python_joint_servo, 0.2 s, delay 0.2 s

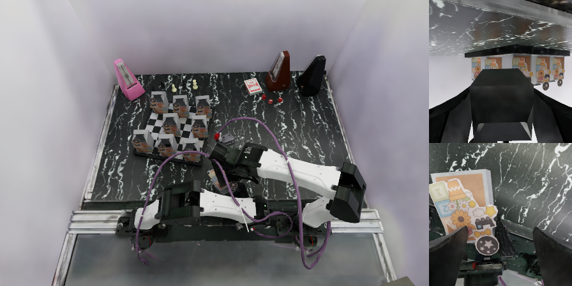R joints 65 86 71 -58 17 39, 155 -45 143, 39 13 -91, 38 -93 3, 82. L joints -90 126 92 -79 -38 55, 128 -14 77, 62 32 -72, -46 89 0, 62. Camera -157 -3 956, 48 3 -88, 0 -100 -3
right.servo_j([1.129, 1.496, 1.248, -1.011, 0.289, 0.683])
right.gripper.move(0.082)
left.servo_j([-1.569, 2.202, 1.605, -1.377, -0.669, 0.954])
left.gripper.move(0.062)

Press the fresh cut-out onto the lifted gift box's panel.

right.servo_j([1.122, 1.507, 1.243, -0.991, 0.289, 0.684])
left.servo_j([-1.571, 2.204, 1.609, -1.390, -0.684, 0.953])
left.gripper.move(0.058)
